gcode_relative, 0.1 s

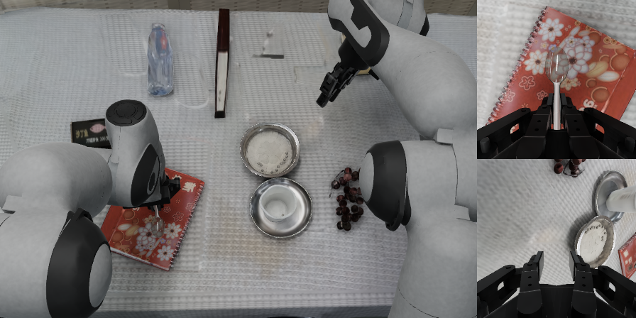R 613 -192 102, -38 38 -84, -59 60 54, 33. L 380 187 49, -21 -3 -98, -14 99 0, 8. Camera 19 5 1285, 35 0 -94, 1 -100 0

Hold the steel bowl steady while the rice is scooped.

T1 G91 G1 X0.0 Y0.0 Z0.0 A0.0 B0.0 C0.0 S33.6
T2 G91 G1 X0.0 Y0.0 Z0.7 A-0.1 B0.1 C0.1 S30.5
